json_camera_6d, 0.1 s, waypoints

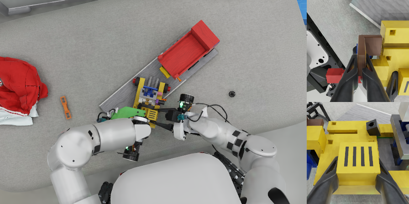R -1 40 972, -93 -16 33, 22 -96 16, 30. L -57 82 941, -12 12 99, 22 -96 14, 6. Camera 1023, 1 -9 -100
{"right": {"position": [-0.001, 0.040, 0.972], "rotation": [-0.288, -0.218, -0.933, 0.222, -0.962, 0.156], "gripper": 0.030}, "left": {"position": [-0.057, 0.082, 0.941], "rotation": [-0.968, -0.237, -0.086, 0.223, -0.964, 0.143], "gripper": 0.006}}

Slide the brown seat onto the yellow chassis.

{"right": {"position": [-0.001, 0.040, 0.972], "rotation": [-0.285, -0.222, -0.933, 0.234, -0.959, 0.157], "gripper": 0.000}, "left": {"position": [-0.054, 0.081, 0.941], "rotation": [-0.968, -0.235, -0.087, 0.221, -0.964, 0.144], "gripper": 0.000}}
